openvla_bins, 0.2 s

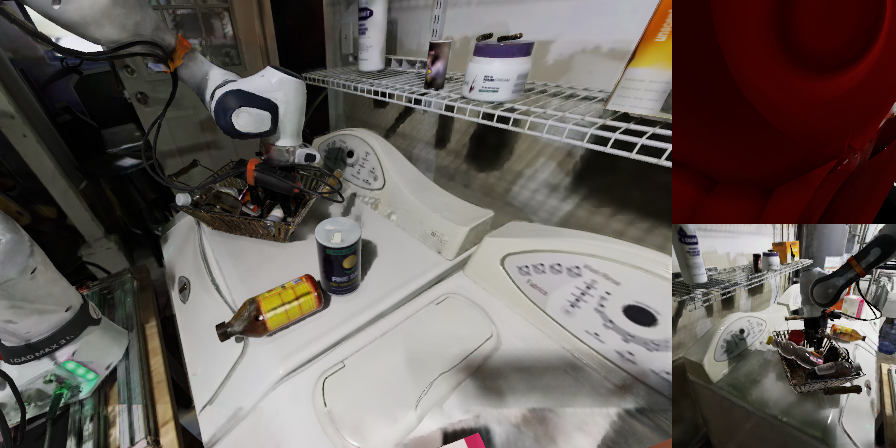R -158 -8 694, -19 80 57, 95 31 -11, 57. Camera 440, -4 -79 -61

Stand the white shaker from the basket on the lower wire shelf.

128 128 129 128 128 127 165
